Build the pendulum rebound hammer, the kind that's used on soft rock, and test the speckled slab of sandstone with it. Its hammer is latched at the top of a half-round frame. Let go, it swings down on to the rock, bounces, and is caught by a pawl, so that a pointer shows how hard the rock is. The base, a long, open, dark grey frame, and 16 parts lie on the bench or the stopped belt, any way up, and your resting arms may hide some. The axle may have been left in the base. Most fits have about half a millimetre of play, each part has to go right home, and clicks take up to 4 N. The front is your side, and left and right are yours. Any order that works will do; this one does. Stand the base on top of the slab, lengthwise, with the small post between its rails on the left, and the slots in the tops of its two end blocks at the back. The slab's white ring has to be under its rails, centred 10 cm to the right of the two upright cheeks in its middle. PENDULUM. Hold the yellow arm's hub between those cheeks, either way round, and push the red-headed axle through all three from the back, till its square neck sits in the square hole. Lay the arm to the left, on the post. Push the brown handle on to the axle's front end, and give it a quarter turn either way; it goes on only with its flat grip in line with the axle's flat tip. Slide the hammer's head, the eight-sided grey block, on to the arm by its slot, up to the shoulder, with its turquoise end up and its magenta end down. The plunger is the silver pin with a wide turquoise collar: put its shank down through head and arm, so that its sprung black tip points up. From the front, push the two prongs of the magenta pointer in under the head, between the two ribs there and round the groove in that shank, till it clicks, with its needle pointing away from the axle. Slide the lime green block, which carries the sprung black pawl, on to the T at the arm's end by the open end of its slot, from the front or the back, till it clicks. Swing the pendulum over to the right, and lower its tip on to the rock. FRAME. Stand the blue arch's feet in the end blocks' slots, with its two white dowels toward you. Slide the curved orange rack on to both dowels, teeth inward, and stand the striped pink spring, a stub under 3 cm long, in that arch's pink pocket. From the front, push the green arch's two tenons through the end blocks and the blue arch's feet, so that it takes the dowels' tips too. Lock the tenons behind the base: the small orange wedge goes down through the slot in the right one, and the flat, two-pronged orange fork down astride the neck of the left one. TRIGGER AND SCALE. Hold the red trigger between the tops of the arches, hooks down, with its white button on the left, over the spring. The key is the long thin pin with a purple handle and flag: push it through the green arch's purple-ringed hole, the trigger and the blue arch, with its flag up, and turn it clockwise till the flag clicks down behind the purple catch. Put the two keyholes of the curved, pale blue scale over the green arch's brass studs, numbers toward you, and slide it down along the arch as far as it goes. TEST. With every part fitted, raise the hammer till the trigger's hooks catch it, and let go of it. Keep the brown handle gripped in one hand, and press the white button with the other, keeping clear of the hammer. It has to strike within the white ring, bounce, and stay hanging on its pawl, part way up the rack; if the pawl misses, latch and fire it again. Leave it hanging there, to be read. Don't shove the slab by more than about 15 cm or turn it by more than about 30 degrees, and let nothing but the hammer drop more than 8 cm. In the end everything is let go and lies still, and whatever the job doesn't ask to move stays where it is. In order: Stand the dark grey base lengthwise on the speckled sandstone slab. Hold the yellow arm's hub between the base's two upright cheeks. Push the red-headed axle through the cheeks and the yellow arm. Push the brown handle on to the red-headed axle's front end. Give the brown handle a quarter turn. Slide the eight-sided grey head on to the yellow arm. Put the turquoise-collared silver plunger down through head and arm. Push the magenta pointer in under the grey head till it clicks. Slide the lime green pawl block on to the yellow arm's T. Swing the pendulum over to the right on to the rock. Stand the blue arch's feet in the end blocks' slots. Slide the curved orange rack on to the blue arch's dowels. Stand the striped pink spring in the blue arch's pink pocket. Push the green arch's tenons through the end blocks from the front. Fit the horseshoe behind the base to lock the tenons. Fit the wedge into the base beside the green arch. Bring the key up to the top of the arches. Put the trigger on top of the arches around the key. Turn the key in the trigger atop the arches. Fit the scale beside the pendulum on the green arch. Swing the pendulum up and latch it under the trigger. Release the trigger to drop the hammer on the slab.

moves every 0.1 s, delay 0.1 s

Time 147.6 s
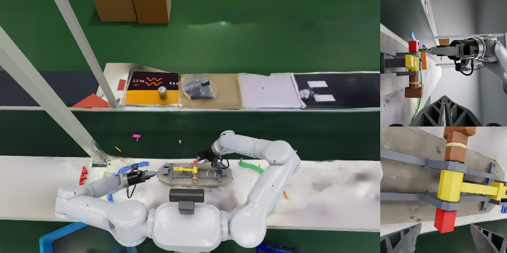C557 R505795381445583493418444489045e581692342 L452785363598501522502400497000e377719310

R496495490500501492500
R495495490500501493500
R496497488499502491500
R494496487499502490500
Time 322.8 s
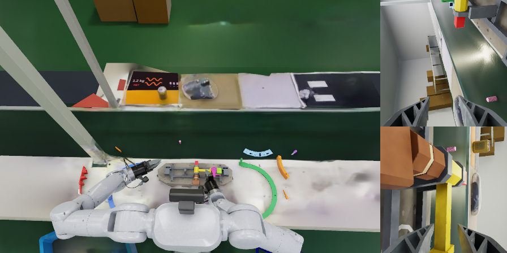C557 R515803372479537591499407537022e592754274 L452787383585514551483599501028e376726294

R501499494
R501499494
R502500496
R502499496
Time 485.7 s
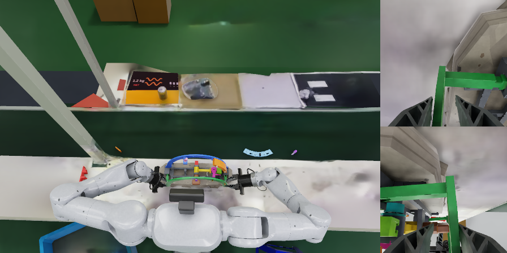C557 R540805354413549501498499400022e610727291 L461807355550586499502500600022e376715309

L500499502
L500499501
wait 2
R501501503 L501499503
R501501505 L501499505
R501500506 L501500506
R502500507 L500501505
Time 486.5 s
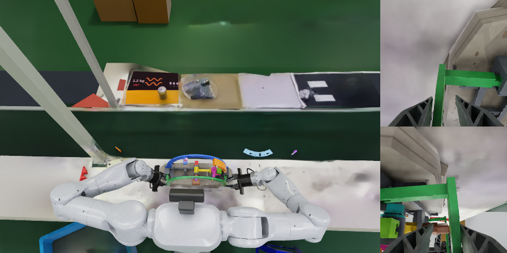C557 R540805354413550500499499400023e609727291 L461806357550586499502500600022e376715309

R502500508 L500500505
R502500508 L500500505
R502499509 L500500507
R502499508 L500500507
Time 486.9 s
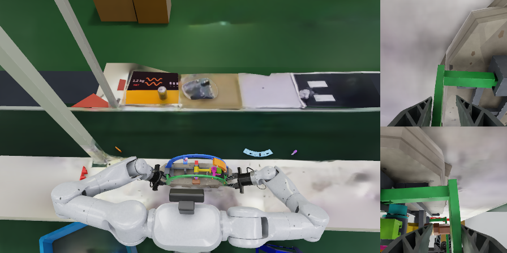C557 R540806355413550500499498400024e609729292 L461806357551586499502500600023e377715311

R502499508 L500500507
R501500506 L500500505
R501500506 L500500505
R501500506 L500500505
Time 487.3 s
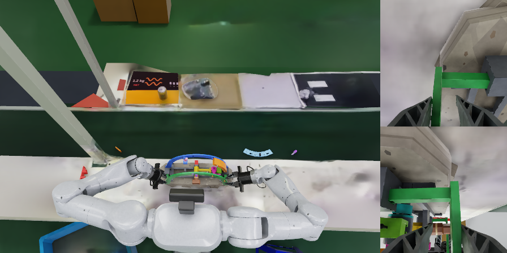C557 R540805358413550501499499400024e608729293 L461806360550586499502500600023e377715312

R501500506 L500501505
R500500505 L501501504
R500500505 L501500504
R500500502
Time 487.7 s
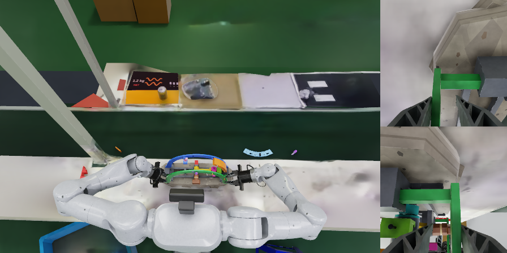C557 R540805360413550501498499400023e608730293 L461806362550586500502499600023e377716313

hold
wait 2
R501500502 L500500501
R501500504 L500500503
R501499506 L500500504
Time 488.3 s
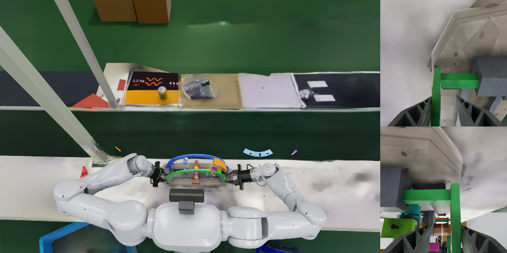C557 R541805360413550501498499400023e608731294 L461806362550586499502500600023e378716313

R500499505 L501500503
R500500504 L501500503
R500500504 L500500504
R500500504 L500500505
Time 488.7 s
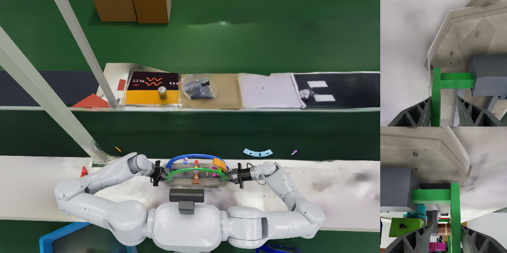C557 R541805362413550501498499400023e607732295 L462806364550586499502500600023e378716314

R500500505 L500500505
R500500505 L500500504
R499500505 L500500504
R499500504 L500500504
